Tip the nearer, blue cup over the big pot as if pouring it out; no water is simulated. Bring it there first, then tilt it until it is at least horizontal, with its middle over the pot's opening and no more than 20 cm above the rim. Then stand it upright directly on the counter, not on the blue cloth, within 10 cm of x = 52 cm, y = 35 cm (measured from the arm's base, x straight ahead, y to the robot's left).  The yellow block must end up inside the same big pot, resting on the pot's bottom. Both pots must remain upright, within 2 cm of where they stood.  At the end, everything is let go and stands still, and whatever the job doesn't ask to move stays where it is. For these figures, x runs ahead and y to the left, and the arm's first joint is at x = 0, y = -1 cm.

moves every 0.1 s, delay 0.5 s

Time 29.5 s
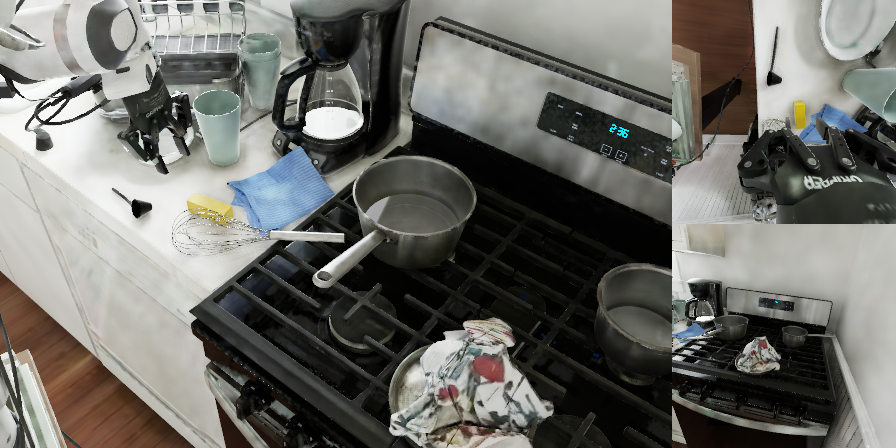C544 R432684478521598494555493583050e394570375

R501499515
R500499514
R499500514
R499501512
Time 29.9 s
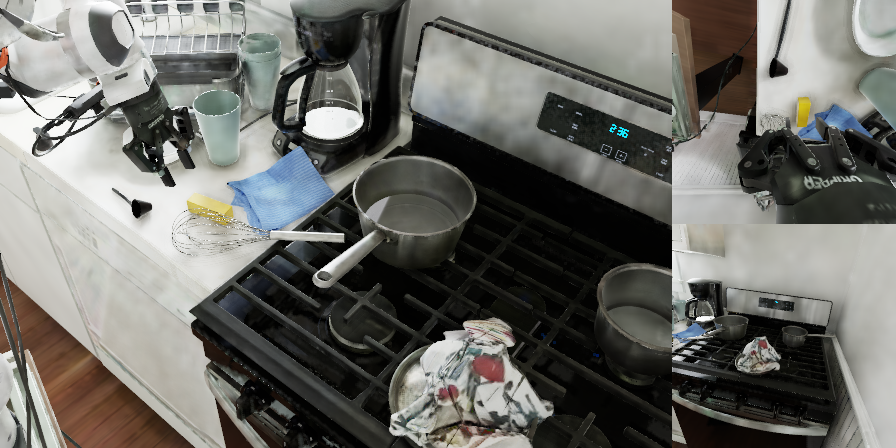C544 R434690477530594483549500587050e397573382

R499502509
R500502505
R500501502
hold
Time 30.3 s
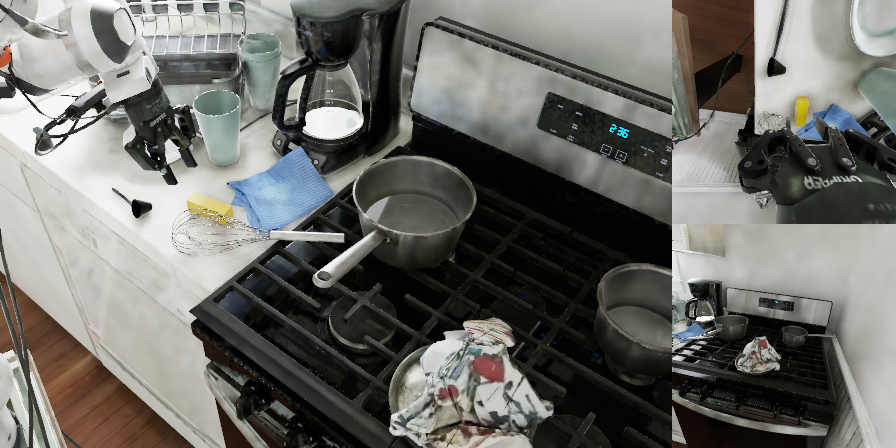C544 R435689478531593483549500587050e398573384

R501499498
R501498498
R500498498
R500498498
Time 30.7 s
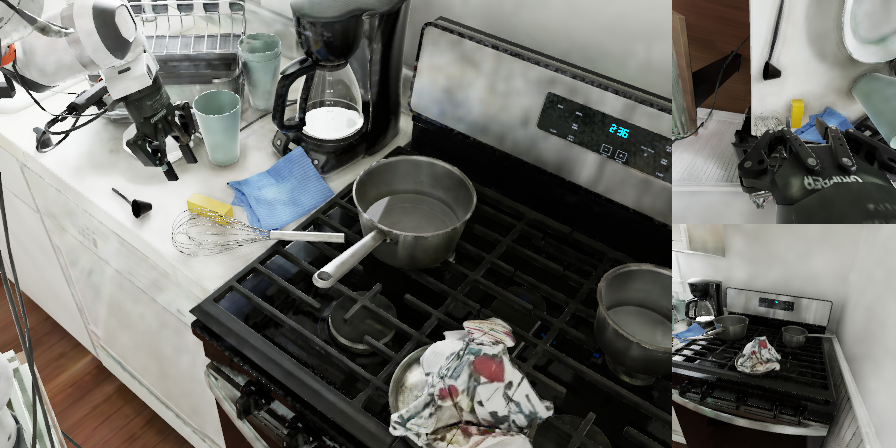C544 R434690481532593483547500588050e399574386

R500498498
R500498498
R500498498
R500499498
R500499498
R500500498
R500500498
R500501498
R500501498
R503508496500500500494
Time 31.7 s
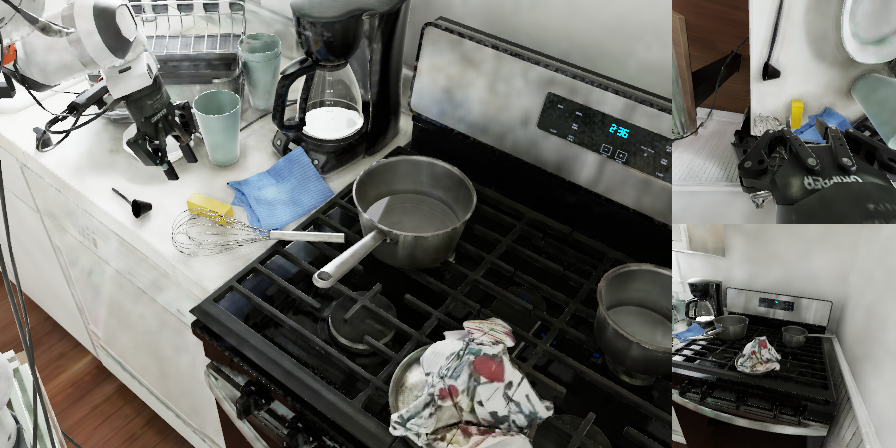C544 R435690481532593483547500588050e399574386

R506515495501499500494
R511524494501499500495
R513529496
R514531499
R512530502
R510527504
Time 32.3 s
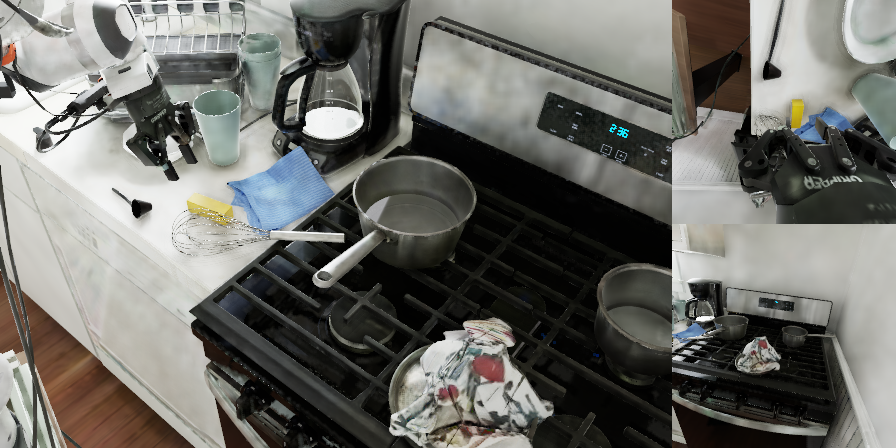C544 R435690480532593482547501588046e399574386

R507522505
R506519506
R505517506503501500500
R505517506503501500500
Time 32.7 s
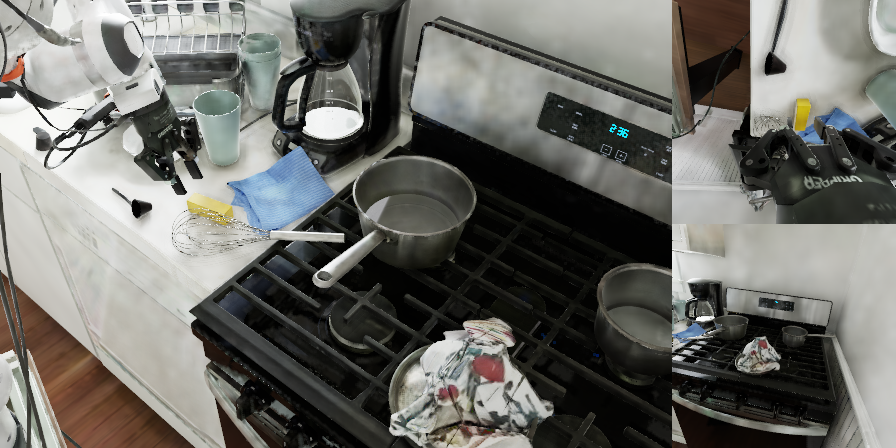C544 R437695477532593481546502589044e400574386

R505517506503501500500
R505518506503502500500
R504516506503502500500
R504513507504502500500
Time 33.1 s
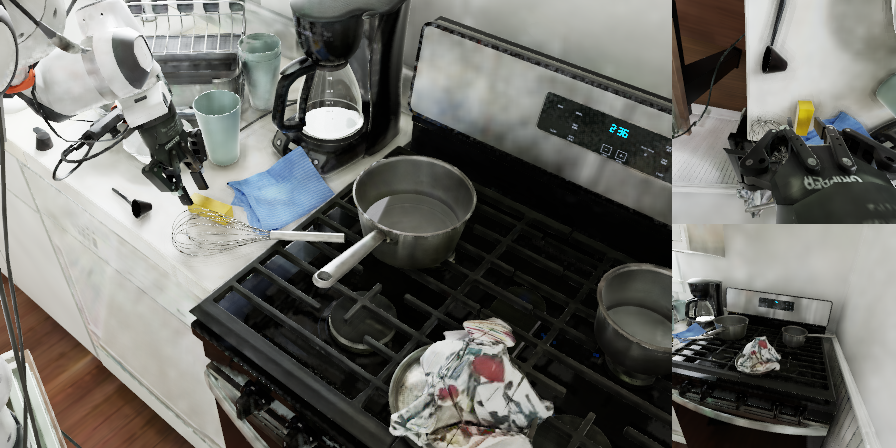C544 R439701476532593481545503589044e402576388

R503511507504502500500
R502509507504502500500
R502508507503502500500
R502508507503502500500
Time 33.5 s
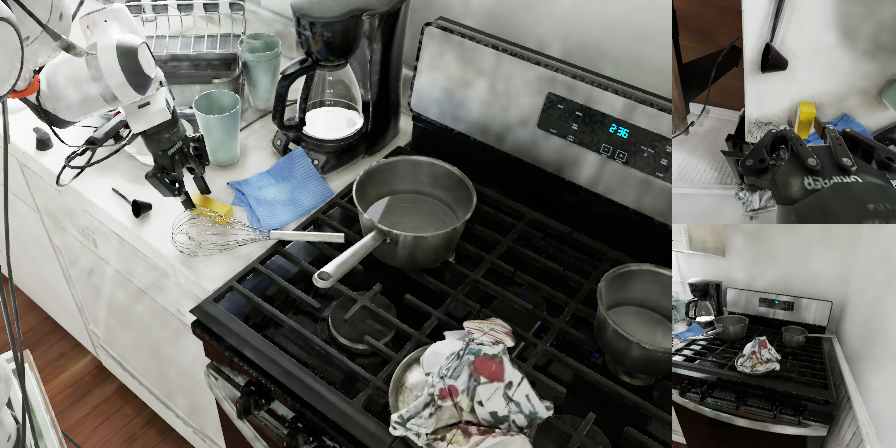C544 R440703476532593481544503590044e402576389

R502507506
R502505504
R501503503
R501500502
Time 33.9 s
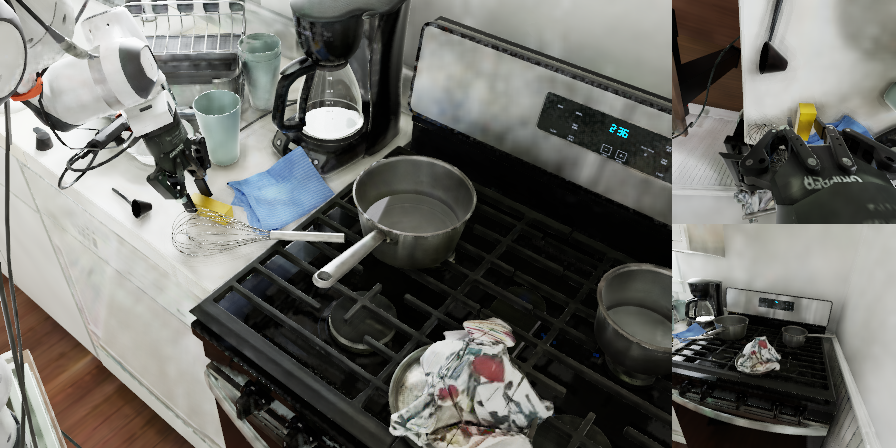C544 R440704476532593482544502590044e403577390

R500499502
R500498502
R500498501
R500498501
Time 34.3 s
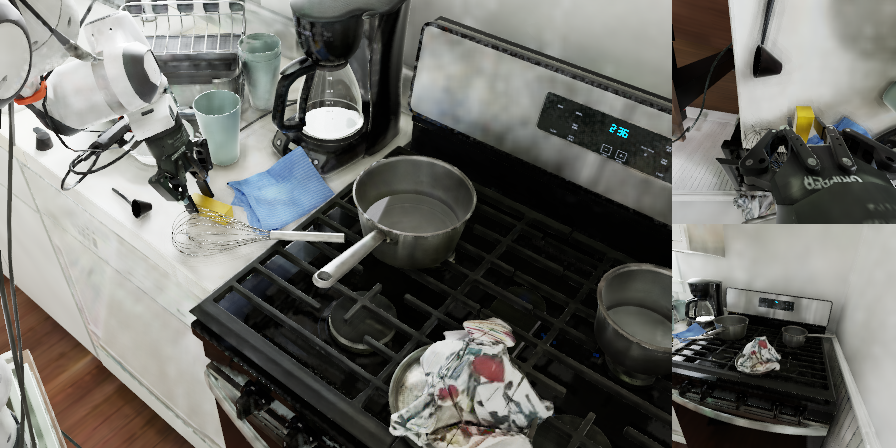C544 R441706477532593483546500589044e404577391

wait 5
R500500499500500500460
R500500499500500500460
R500500499500500500460
R500500499500500500469
R500500499500500500473
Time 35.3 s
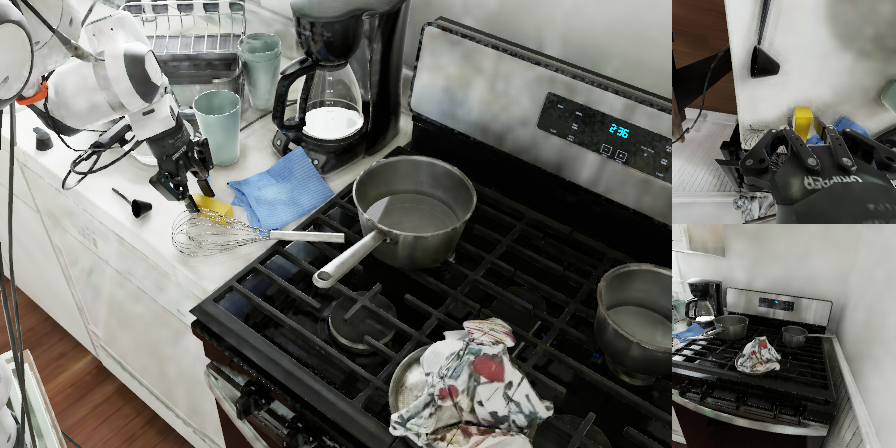C544 R441706478532593484546500589044e404577391

R500500499500500500473
R500500499500500500473
R500500499
R500500499
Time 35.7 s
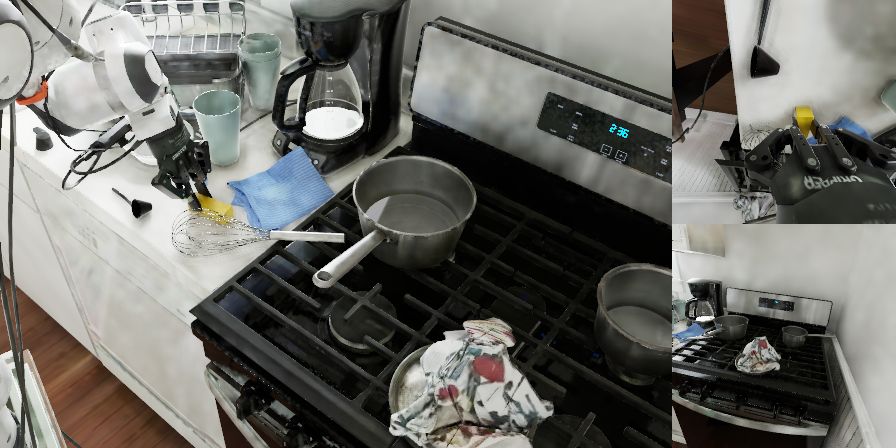C544 R441706478532593484546500589027e404577391

R500500499
R500500499
R500496500
R500493501
R505481504
R510469507
R521454509
R530443509
R537439502498502502490
R541439494498504502490
R542443482498506503490
R542447473499508503490
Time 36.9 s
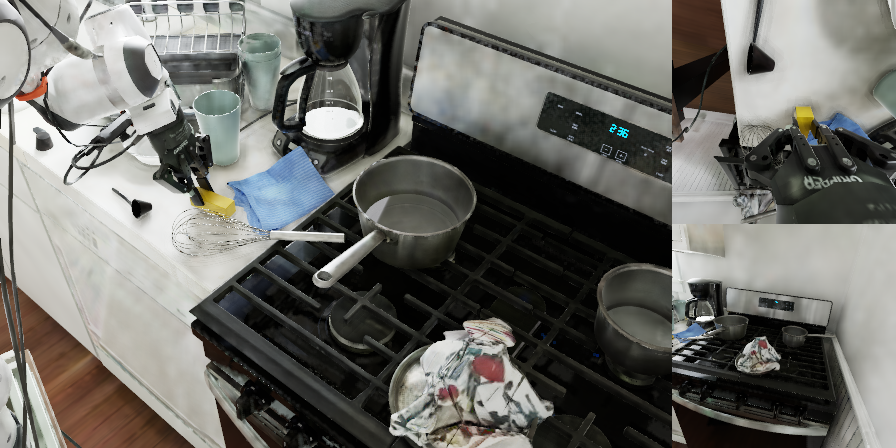C544 R443702479533593485546498589027e403577390

R542449467499509504490
R541450463499509504490
R543455465499509504490
R545461467500509504490
